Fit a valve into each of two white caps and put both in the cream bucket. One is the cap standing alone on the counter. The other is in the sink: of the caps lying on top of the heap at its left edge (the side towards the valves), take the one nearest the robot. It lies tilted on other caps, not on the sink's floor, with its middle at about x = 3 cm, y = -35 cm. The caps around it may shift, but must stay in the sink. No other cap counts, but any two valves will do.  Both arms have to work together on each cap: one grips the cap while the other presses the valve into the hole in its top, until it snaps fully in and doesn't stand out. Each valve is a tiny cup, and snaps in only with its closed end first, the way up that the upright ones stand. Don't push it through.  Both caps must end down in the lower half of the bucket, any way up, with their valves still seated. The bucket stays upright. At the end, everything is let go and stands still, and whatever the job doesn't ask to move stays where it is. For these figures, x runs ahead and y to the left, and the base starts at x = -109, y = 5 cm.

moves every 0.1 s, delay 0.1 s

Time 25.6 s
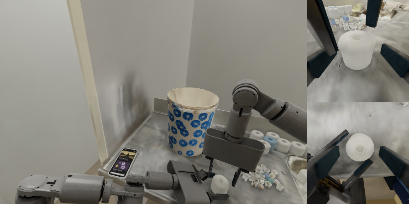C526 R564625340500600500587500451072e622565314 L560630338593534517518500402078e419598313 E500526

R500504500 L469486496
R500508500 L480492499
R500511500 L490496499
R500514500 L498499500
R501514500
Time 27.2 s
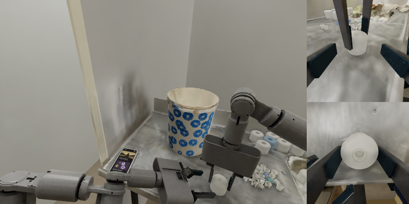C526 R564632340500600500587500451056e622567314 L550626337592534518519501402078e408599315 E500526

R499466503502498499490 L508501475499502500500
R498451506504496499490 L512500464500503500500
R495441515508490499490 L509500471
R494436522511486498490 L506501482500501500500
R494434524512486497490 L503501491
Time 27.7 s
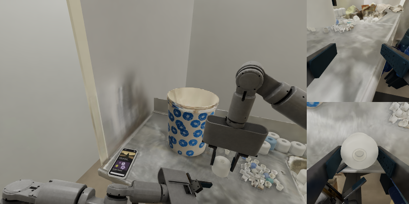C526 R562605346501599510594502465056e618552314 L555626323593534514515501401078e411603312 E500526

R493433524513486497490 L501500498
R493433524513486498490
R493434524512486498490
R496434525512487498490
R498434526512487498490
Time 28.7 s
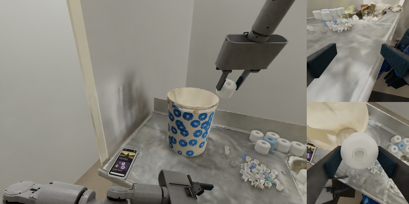C526 R576551380497590543600500506056e609519303 L555626322593534514515501401078e411604312 E500526

R545513530
R531509520
R517505512
R507503506
hold
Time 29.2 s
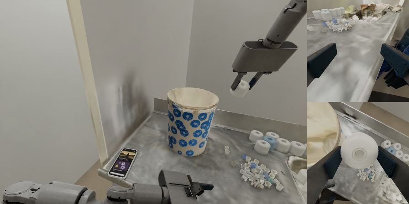C526 R591555390498590543600500504056e612521304 L555626322593534514515501401078e411604312 E500526

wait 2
B501505504
B502509508
B503514511
B503517513
B503518514
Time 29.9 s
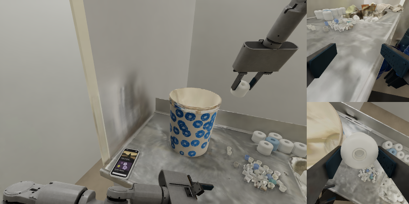C525 R588551392497590543600500506056e610516306 L552622324593534515516501401078e409599312 E500526

B503518514
B503518514
B503518514
B503518514
B503518514
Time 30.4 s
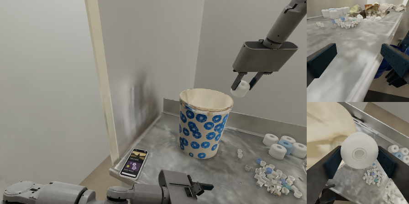C526 R587552390498590543600500505056e609517304 L551623322593534515516501401078e407600311 E500526

B503517514
B503517514
B503517514
B503518514
B503518514
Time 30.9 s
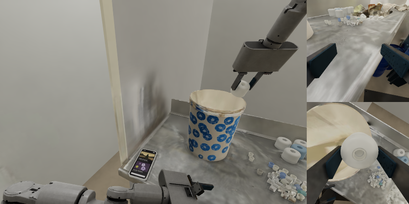C526 R588552391497590543600500506056e611518305 L552623323593534516516501401078e409601310 E500526

B503518514
B503518514
B503518515
B503518515
B503513510
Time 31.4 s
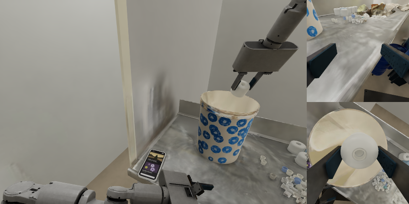C525 R587551393497590543600500506056e611517306 L552622325593534516516501401078e409600312 E500526

B502508506
hold
hold
hold
hold
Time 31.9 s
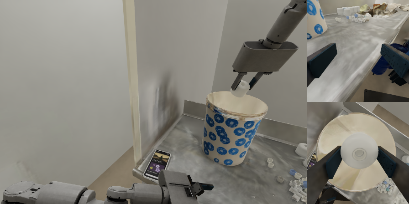C525 R591552387498590543600500504056e612518301 L554623320593534514514501401078e410601310 E500526

hold
R500504500
R499509501
R499520503499499500490
R499528505498499500490
R499539507496500500490
R498547508496500499490
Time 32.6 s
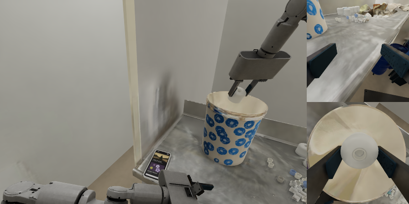C525 R590564390498591541600500506056e615526304 L554623320593534514514501401078e410601310 E500526

R497551508496500499490
R498553508496499500490
R498553508496499500490
R498553507495500500490
R498553506495500499490
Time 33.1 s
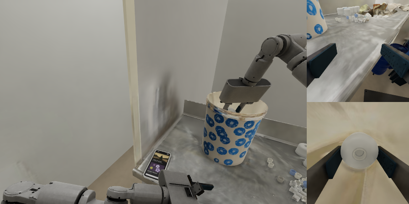C525 R588592394497594534600500506056e617540310 L554623320593534514514501401078e410601310 E500526

R499553505494500499490
R499551507497500500490
R499549508
R500541509504500500490
R499532510507500501490
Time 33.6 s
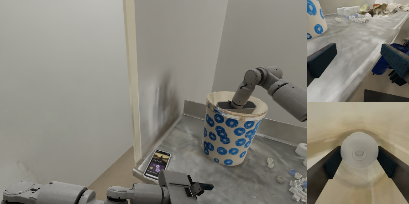C525 R587618398498595532600500507056e616553312 L554623320593534514514501401078e410601310 E500526

R501521507505500501490
R501513503503500500490
R501506502502500500514
R501501501501500500513
R500501500500500500509
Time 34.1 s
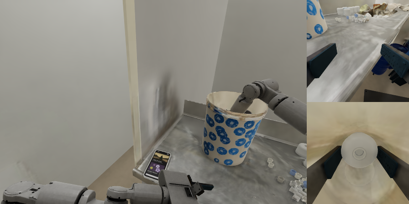C525 R587624401497593538600500507068e621560311 L554623320593534514514501401078e410601310 E500526

hold
hold
hold
R500493497498500500500
R501486494495500499500
R501469490493500499500
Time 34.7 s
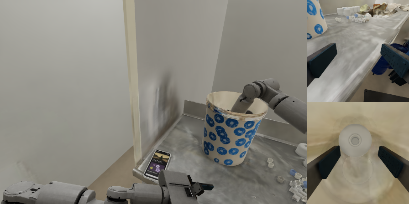C525 R589622399498594534600499506068e620556311 L554623320593534514514501401078e410601310 E500526

R500454486492500499500
R499438488499500500500
R498428491507500501500
R502427489507500501500
R503428487505500500500
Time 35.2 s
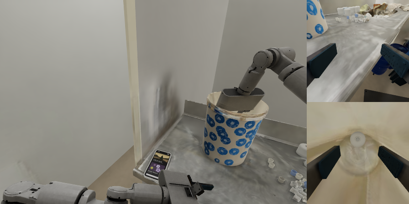C525 R588589393498594534600499507068e618539309 L554623320593534514514501401078e410601310 E500526

R504428484505500500500
R506430480504500501500
R521443471503500501500
R537455462
R550478458
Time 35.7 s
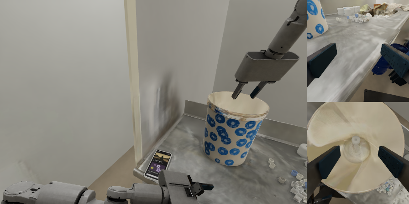C525 R597556379498592540600499507068e627526299 L554623320593534514515501401078e410601310 E500526

R556497456
R557515455499499498500
R554525456498497497500
R551533457496494495500
R549539457494492494500
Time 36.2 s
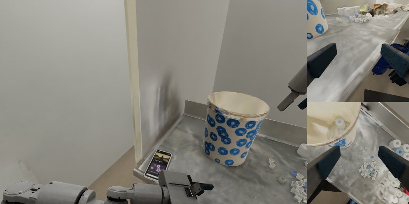C525 R625563354500593538599495513068e655533283 L554623320593534514514501401078e410601310 E500526

R546542458494492493500
R545543458494492493500
R544544458494492493500
R544545459494492493500
R544544459494492494500
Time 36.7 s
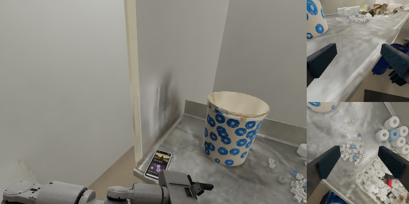C525 R649587330508596527594484531068e673546261 L554623320593534514514501401078e410601310 E500526

R544544458494492494500
R544544458494492493500
R544544458495492493500
R543545460495492493500
R543546461494493493500
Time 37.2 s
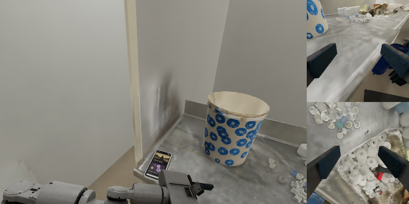C525 R672611307516597518584477549068e680555236 L554623320593534514514501401078e410601310 E500526

R533547474496496496500
R522546488498499499500
R512533496
R505521500
R502510501
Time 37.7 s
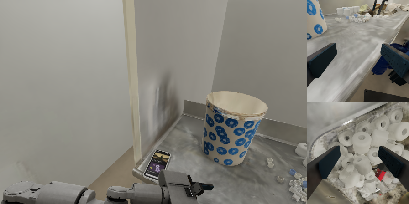C525 R682630300519597515581476554068e680558222 L554623320593534514514501401078e410601310 E500526

R501502500
hold
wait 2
R501503501
R502505503500499499500
R504511506500498499500
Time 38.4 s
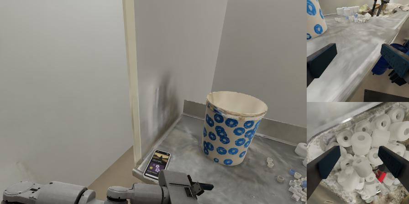C525 R683633301519597515581476554068e680558223 L554623320593534514514501401078e410601310 E500526

R506517508500498500500
R507522507500497500500
R507527507500497500500
R505525505500498500500
R504521503500497500500
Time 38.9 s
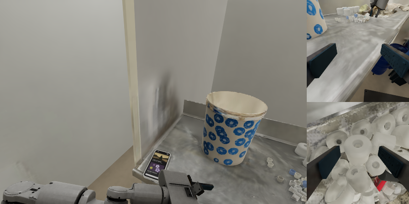C525 R686644305518597516578475558068e680557225 L554623320593534514514501401078e410601310 E500526

R502514502
R501509501
R501504501500500500460
R500501500500500500460
R500500500500500500460
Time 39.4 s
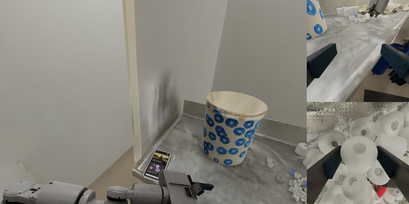C525 R687649306518597517577475559054e680557226 L554623320593534514514501401078e410601310 E500526

R500500500500500500460
R500501500500500500460
R500500500500500500460
R499495499 L500500503
R498492498 L501500505
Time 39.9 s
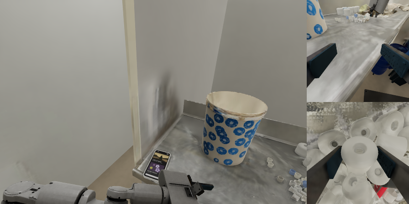C525 R687649305518597516577476560054e680557226 L554623320593534514514500401078e410600310 E500526

R497482497 L502500506
R495472496 L502500507
R497461498 L501500504
R500452499
R499444502
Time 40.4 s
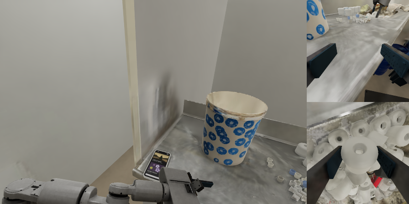C525 R686634304519597516576475560054e680558225 L555623322593534514515500401078e411599311 E500526

R497439505
R474452509501495505490
R452467510502490510490 Le500495502
R442485509502486513490 Le500495502
R437498509503484515490
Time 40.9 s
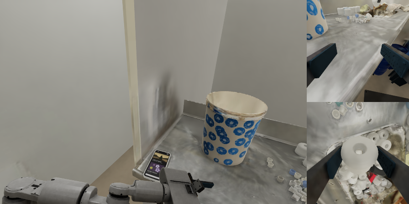C525 R669609309504598520571483569054e680557232 L555623322593534513514500401078e411598311 E500526

R436501508503484516490
R436502508502484516490
R436502508502483516490
R436502508503483516490
R436502507503484516490
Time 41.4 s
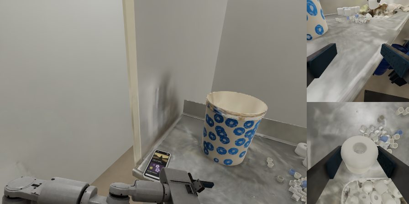C525 R633610315467592522548496588054e680557237 L555623322593534513514500401078e411598311 E500526

R436502507502484516490
R436502507502484516490
R436502507502484515490
R436502507502484515490
R435502507502484516490
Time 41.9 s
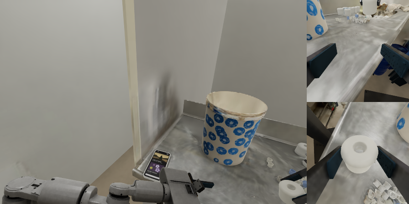C525 R598611319436576511518500598054e678559251 L555623322593534513514500401078e411598311 E500526

R436503506502484516490
R436505506502484516490
R448517505501488512490
R460529503500493507490
R479531501499497503490e491514514
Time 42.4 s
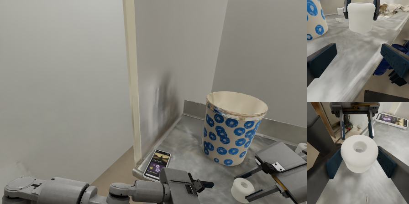C525 R568618324419558496493497600054e672568269 L555623322593534514515500401078e411598311 E500526

R495531499e496510504
R500522500
R500513500
R500505500500500500518
R500502500500500500518
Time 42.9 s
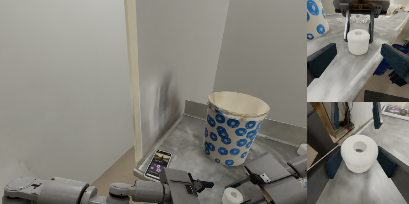C525 R567628324419558495493498600058e670572272 L555623322593534513514500401078e411598311 E500526

R500501500500500500513
hold
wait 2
R502494500
R505488500
R512474501
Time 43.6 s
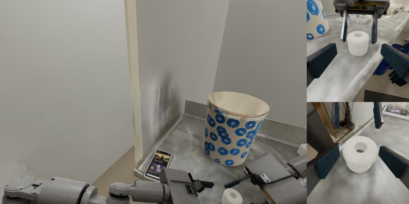C525 R568626323419558495492498600071e671571269 L555623322593534513514500401078e411598311 E500526

R518463501
R531471499496511496500
R544481497491521491500
R549492496488526488460
R548499496487529488460
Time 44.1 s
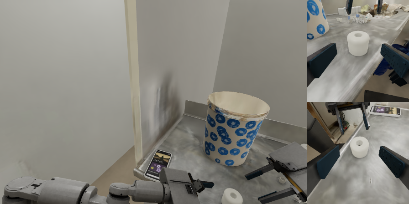C525 R586613322426567507520512597060e676562257 L555623322593534513514500401078e411598311 E500526

R549501495487529487467
R549502495487529487480
R548501495487529487493
R548501494487529487500
R548502494487529487500
